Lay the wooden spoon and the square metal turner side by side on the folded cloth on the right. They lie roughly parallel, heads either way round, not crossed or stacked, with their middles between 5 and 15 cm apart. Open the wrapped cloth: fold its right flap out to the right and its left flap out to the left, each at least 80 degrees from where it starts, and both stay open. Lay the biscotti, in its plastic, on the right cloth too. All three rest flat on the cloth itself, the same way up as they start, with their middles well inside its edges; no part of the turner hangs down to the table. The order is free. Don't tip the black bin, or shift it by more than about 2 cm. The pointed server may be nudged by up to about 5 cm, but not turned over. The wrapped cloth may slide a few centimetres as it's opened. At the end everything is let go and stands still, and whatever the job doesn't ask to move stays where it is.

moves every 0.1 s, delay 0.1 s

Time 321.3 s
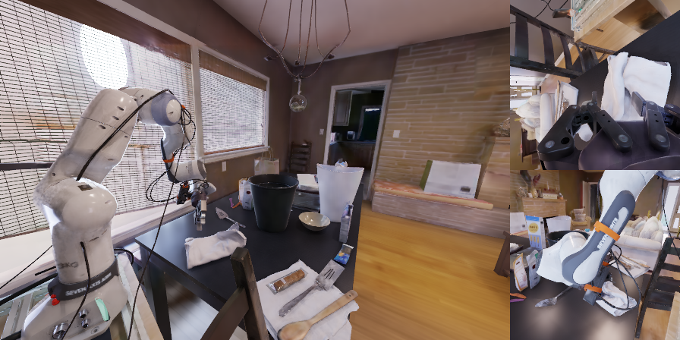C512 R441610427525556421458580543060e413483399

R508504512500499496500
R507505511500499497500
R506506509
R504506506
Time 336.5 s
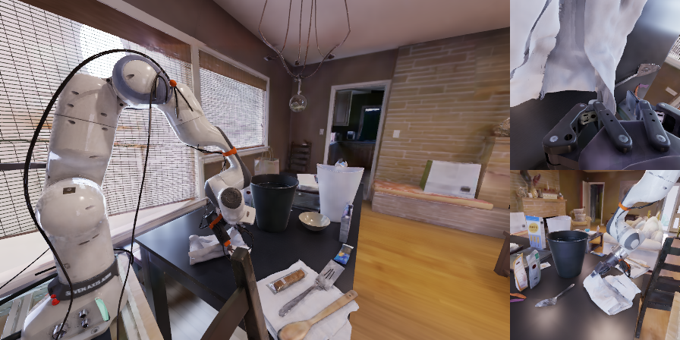C512 R477618445494571570439442554044e422473376

R507515512
R506512510499499499460
R505510509499499499460
R505509509499499499460
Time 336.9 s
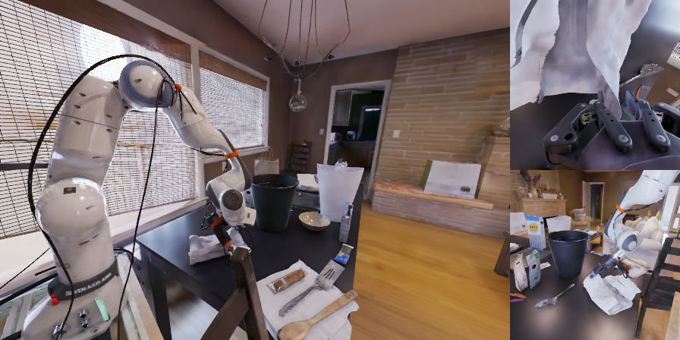C512 R477619446494571570438442554037e423475378

R504509508499499499468
R502508505499499499478
R501506503499499500487
R499503502500499500492
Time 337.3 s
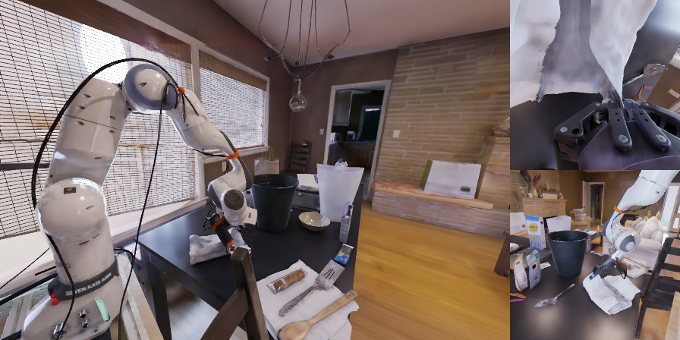C512 R479621448495572569437444554007e424476379

R499503501500499500493
R499503500500499500493
R499503500
R499503500
R499503500
R499503500
R499503500
R499503500
R499503500
R499503500
R499503500
R499503500
R499503500
R498503500
R499503500
R499503500
R499503500
R499503500
R498503500
R497501503491499497493
R496499506482499494493
R495496510474498490493
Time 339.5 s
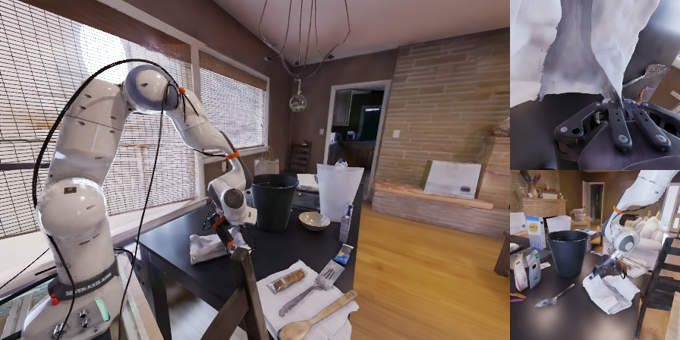C512 R479622448497576564436449557007e422476381

R493491513469498489493
R491489512470499489493
R492490509477500491493
R493493504480501493493
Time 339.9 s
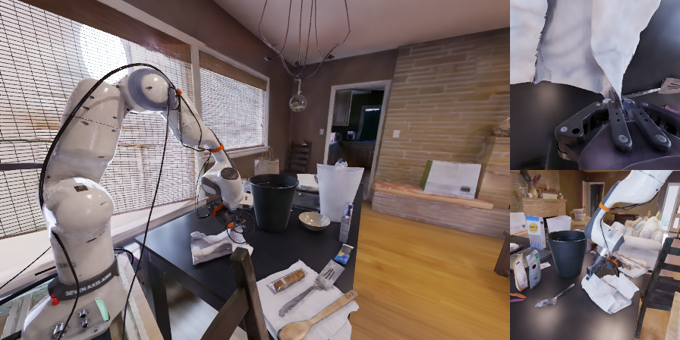C512 R477620454505592539429476566007e416476386

R496496494483502494493
R498499490480502494493
R498500488483503494493
R496501491478503492493
